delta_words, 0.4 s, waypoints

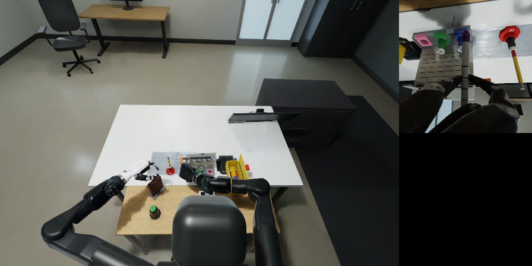R -42 972 554, 8 72 69, -99 0 11, 9, tips 5 103 174, 7 133 189, -8 97 125, -27 96 127, -46 98 126. L -196 856 480, 88 46 -11, 31 -38 87, 29, tips 37 97 157, 40 150 167, 39 104 106, 57 107 99, 74 111 95. Camera 1144, 2 75 66, 100 -3 0

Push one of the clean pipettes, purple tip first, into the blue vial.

R right 23 down 26 away 54 tipaway 27 ccw 6 tipright 3 close 8t500500500 L right 0 tipaway 0 open 6t500501500i500500500
